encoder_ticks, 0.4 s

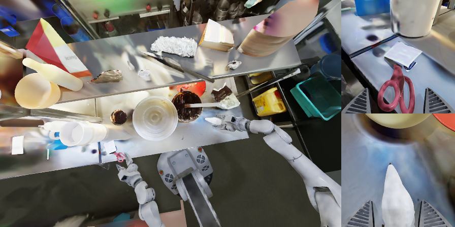R joints -89 -58 22 -110 21 -41 45, 368 -412 32, 36 29 -89, 61 -79 0, 76. L joints 77 -2 -1 -119 -17 34 32, 477 346 28, 71 38 -59, 47 -89 0, 86. Camera 483 -86 920, 12 -6 -99, -50 -87 -1
1033,1387,2304,793,2281,1578,2556,76,2927,2026,2032,694,1857,2431,2409,86

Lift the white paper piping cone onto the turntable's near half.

1060,1388,2271,807,2280,1587,2541,53,2908,2035,2022,721,1852,2426,2395,67
